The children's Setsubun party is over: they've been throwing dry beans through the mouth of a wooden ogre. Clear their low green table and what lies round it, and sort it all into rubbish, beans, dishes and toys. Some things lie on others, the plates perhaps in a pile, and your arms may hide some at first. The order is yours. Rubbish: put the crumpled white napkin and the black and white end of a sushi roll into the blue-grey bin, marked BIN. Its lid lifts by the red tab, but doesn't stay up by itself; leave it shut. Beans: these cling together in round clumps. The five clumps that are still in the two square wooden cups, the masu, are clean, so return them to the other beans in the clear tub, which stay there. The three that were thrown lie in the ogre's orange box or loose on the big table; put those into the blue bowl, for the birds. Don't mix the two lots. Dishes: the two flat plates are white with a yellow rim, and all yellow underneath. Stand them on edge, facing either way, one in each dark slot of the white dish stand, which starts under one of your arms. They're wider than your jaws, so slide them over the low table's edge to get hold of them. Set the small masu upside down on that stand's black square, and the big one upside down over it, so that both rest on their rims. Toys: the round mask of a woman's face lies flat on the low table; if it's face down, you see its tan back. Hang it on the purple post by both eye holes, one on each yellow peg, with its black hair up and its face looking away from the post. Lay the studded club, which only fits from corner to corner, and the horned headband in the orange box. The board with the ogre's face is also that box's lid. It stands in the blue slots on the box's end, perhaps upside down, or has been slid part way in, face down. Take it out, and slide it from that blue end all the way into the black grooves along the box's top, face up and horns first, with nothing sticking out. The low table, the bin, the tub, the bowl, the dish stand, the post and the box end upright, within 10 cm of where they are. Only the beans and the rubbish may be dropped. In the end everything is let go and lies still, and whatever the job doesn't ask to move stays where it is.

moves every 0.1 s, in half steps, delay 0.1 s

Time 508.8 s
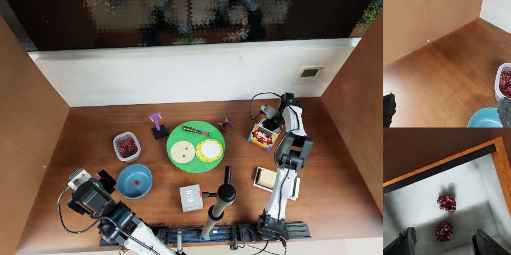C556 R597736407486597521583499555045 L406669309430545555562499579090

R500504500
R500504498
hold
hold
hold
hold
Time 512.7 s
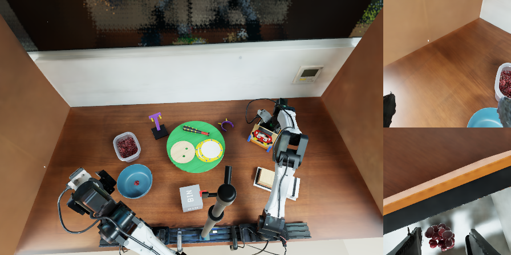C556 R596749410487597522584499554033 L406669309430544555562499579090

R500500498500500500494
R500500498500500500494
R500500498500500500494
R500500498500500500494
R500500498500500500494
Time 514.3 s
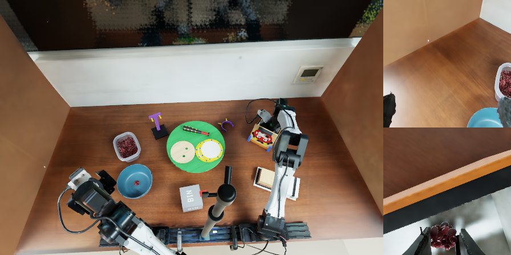C556 R596749409486597519584501554018 L406669309430544555562499579090

R512326521522498494500
R480306548535494491500
R450310563543488490500
R403344554538484494500
R365372539530482499500
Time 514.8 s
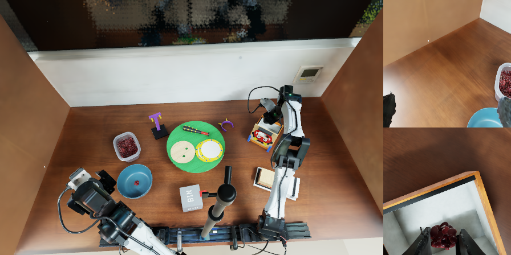C556 R592724413488595528582493557018 L406669309430544555562499579090

R345398521520482502500
R344408509516484504500
R347422495515486507500
R350434484511486507500
R348442470509486507500
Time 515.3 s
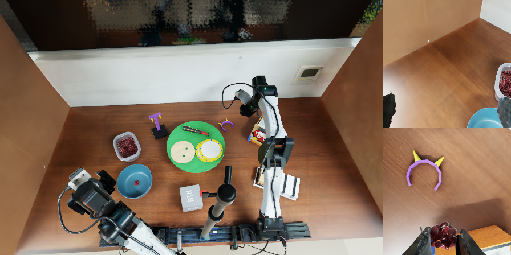C556 R558712415481593532572490569018 L406669309430544555562499579090

R348450462505486508500
R349456452503486508500
R350458448503486510500
R356462439503486508500
R359466431501486508500
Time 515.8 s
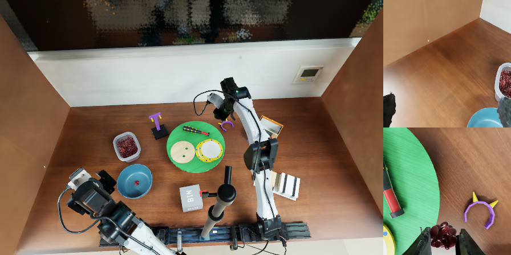C556 R524709406474592527561494579018 L406669309430544555562499579090

R362474427501488508500
R364480423499488508500
R367492416497488506500
R369500414496488504500
R375508410496488504500
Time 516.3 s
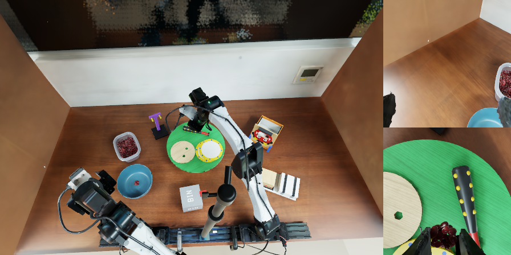C556 R493709389468593519548498587018 L406669309430544555562499579090

R377512407496490504500
R384522401496490502500
R384522401496492502500
R388532398496492502500
R388536402498494504500
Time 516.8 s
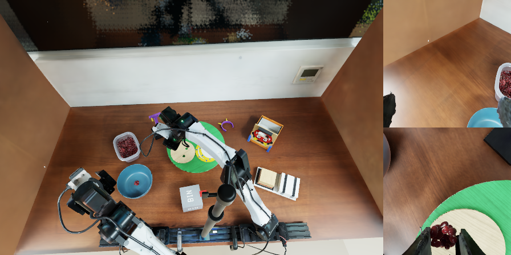C556 R466713366464592513536501593018 L406669309430544555562499579090

R388552404498496502500
R388564404498498502500
R387578412500502504500
R390580418503504506500
R411594434502508504500
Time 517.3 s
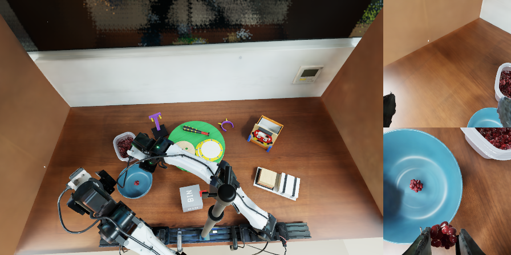C556 R440721344458590511528501596018 L406669309430544555562499579090

R427606451500512500500
R462608480500514498500
R482608500500516498500
R491572511502514502500
R489546515503510506500
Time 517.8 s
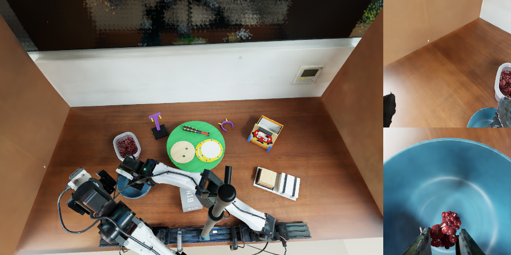C556 R426738334455588514531501595018 L406669309430544555562499579090

R493528515502506504500
R501522510
R505520510
R505520510
R503520508
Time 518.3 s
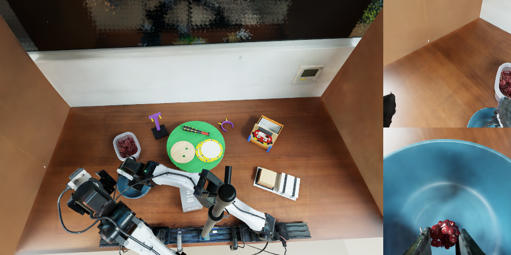C556 R425741335452586516533501594018 L406669309430544555562499579090

R503518508
R503518506
R504516504
R502512502
R500504500
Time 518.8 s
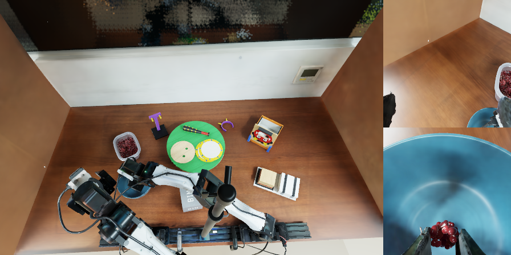C556 R425743336453587516534500594018 L406669309430544555562499579090

hold
hold
R498498500500500500527
R500498500500500500527
R498498500500500500515
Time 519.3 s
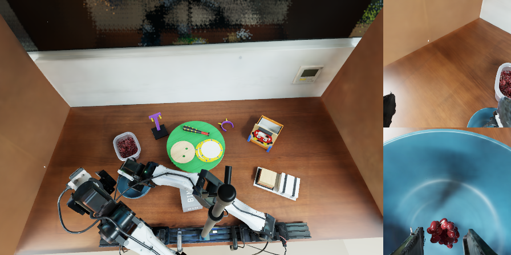C556 R425743336454587516534500594038 L406669309430544555562499579090

R498496502
R498496502
R498494500
R498492500
R496490502
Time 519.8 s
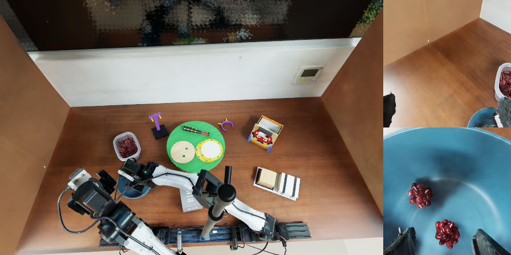C556 R426744336454587516534500594045 L406669309430544555562499579090

R496490502
R496492502
hold
hold
hold
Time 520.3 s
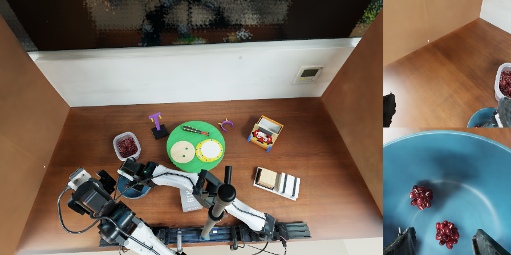C556 R425743336454587516534500594045 L406669309430544555562499579090

R492460503503500506500
R486420503505500512500
R493398515505504510500
R508390523503508508500
R539392554503522506500
R573402587500534502500
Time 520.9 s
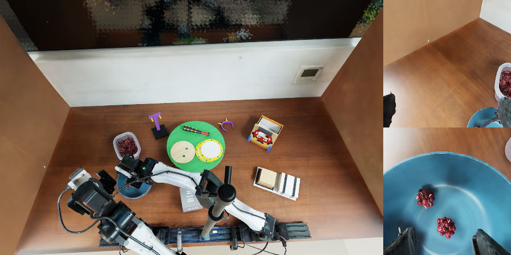C556 R426734337455587517536500593045 L406669309430544555562499579090

R599394615502546504500
R607382626503552506500
R616378620503556508500
R615386612503558510500
R617390607503560514500
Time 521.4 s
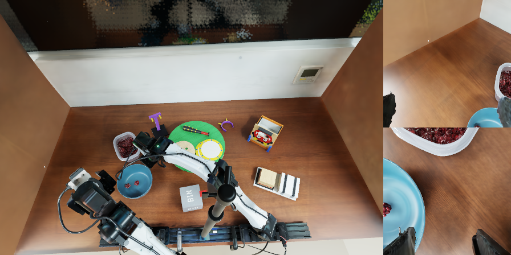C556 R446722359465590527562500578045 L406669309430544555562499579090

R625392605503562514500
R632400600501564514500
R638410597501566514500
R640414595502568518500
R641412591504568520500
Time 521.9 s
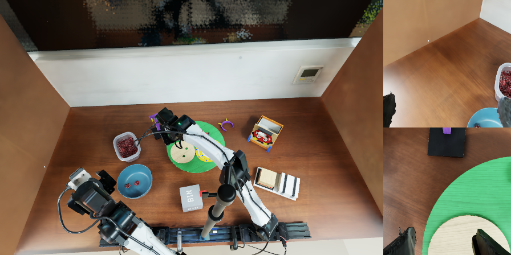C556 R472711381477590538589504546045 L406669309430544555562499579090

R645418587502570522500
R647426584502572522500
R648442580502574524500
R650456578502574524500
R653462570500576524500
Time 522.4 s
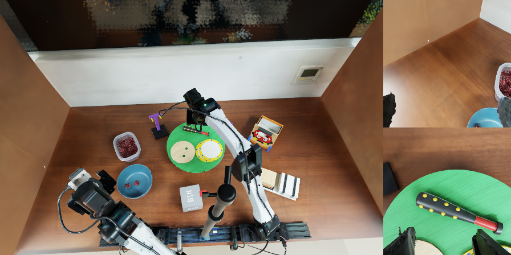C556 R502705401488589543599514499045 L406669309430544555562499579090

R655462566502576526500
R653468562505578528500
R654484556501578530500
R653496550501578530500
R653510546499578532500
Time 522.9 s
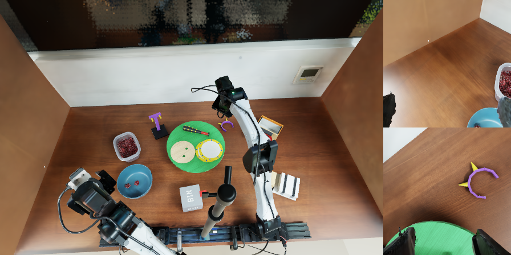C556 R536701415499588547582528450045 L406669309430544555562499579090

R650534536495578533500
R648546530493578535500
R646554518491578535500
R644558510491580537500
R638570495489582535500
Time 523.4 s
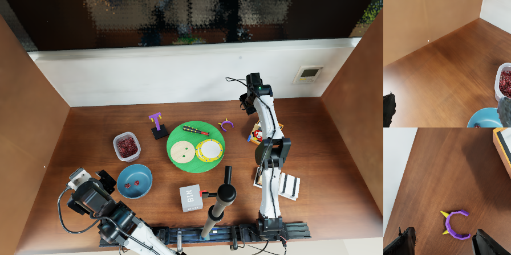C556 R570709422508590542538537415045 L406669309430544555562499579090

R631580483485584536500
R611594459477582532500
R593604445469580529500
R558596430462570524500
R531586427462560518500
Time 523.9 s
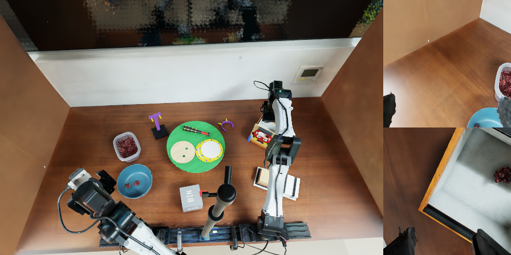C556 R596727415509597521482522404045 L406669309430544555562499579090

R510552435469546509500
R502524440474536504500
R502510458482524502500
R506510475488514499500
R507508487494506499500
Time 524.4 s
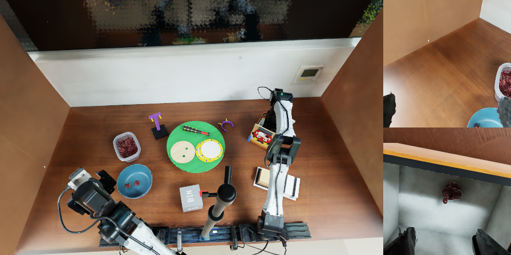C556 R598735404506600500457503410045 L406669309430544555562499579090

R507508493
R507506493
R507506489
R507502493
R505500493
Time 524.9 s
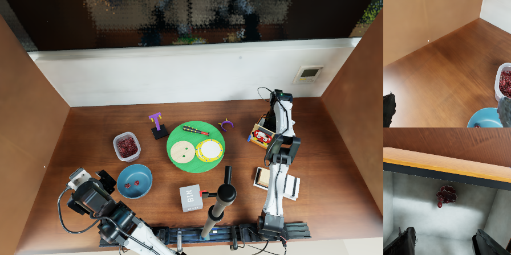C556 R598736403506600498456501410045 L406669309430544555562499579090

R504496498
hold
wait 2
R505514489498500500500
R508532479496502500500
R510534479
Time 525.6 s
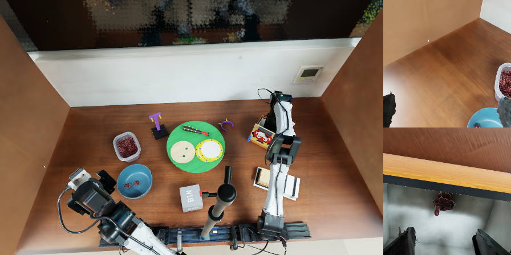C556 R599740401506600495455498411045 L406669309430544555562499579090

R511518489
R508508501506498497500
R507508505506496499500
R505504512508496499500
R506502518512496497500
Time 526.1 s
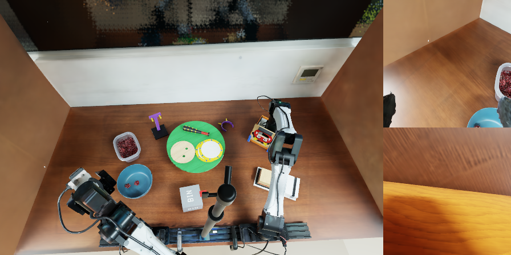C556 R600750399506600492454496411045 L406669309430544555562499579090

R505494514510496497500
R505494508506496499500
R502492504
R502492504
R502492504
R502492504
R502492504
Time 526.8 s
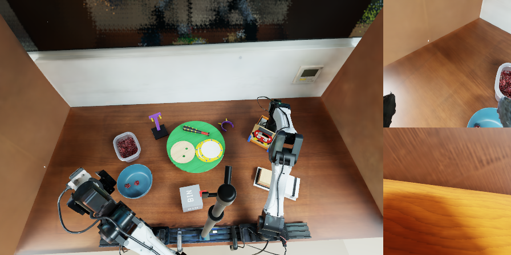C556 R601750400507600496454500411045 L406669309430544555562499579090

R502492502
R502492502
R500494502
R500494502
R500494502
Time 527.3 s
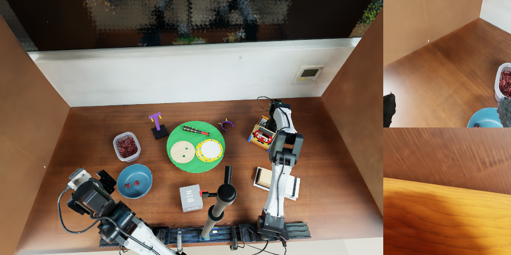C556 R601750400507600496456500410045 L406669309430544555562499579090

R500494502
R498494502
R498496502
R498496502
R496498502
R496498502
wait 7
R498498502500500500495
R500498502500502500495
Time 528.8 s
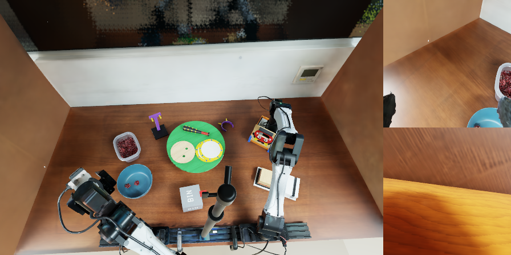C556 R602750400507600497455500411045 L406669309430544555562499579090

R500498504502502500494
R500500502500502500494
R500502500500500500494
R500502500500500500494
R500504498498500500494
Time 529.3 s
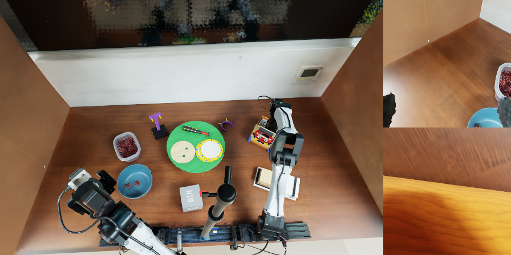C556 R602749401507600498455501411034 L406669309430544555562499579090

R500504498498500500494
R500504500500500500494
R500504498500500500494
R500506498498500500494
R499506494498500500494
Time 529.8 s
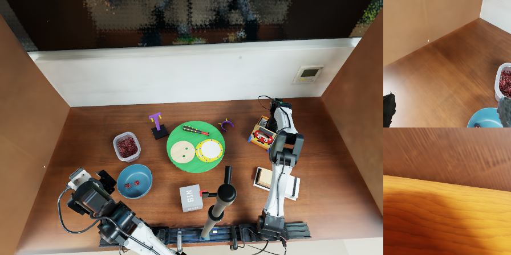C556 R602749401507600498455501411022 L406669309430544555562499579090

R500504498500500500494
R500504496498500500494
R497506494498500500495
R500504496498500500495
R499504494498500500507
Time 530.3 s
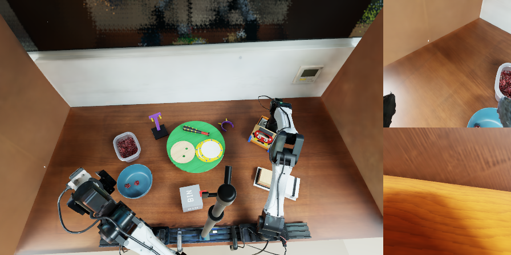C556 R602749401507600498455501411019 L406669309430544555562499579090

R500504496
R500504496
R500504496
R500504496
R500504496
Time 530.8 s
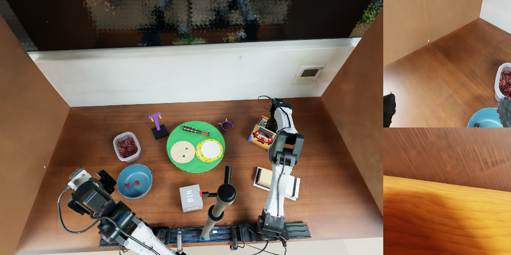C556 R602749401507600498455501411019 L406669309430544555562499579090

R500504498
R500504498
R500504498
R500504498
R500504498
R500504498
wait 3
R501476508502500500500
R500448518506500497500
R500424526512500497500
R505414534518500496500
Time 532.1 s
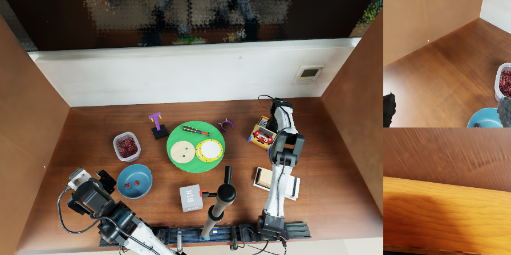C556 R602745400507600496455500411019 L406669309430544555562499579090

R500420518514500497500
R497416512514500497500
R494406519520496496500
R493386531530492495500
R484378542536484495500
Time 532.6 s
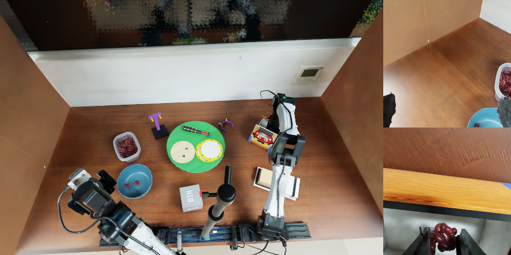C556 R601737399507600497455500411019 L406669309430544555562499579090

R476380544536476495500
R464392546532468497500
R456400546530462499500
R440398546530452499500
R426392543532444497500
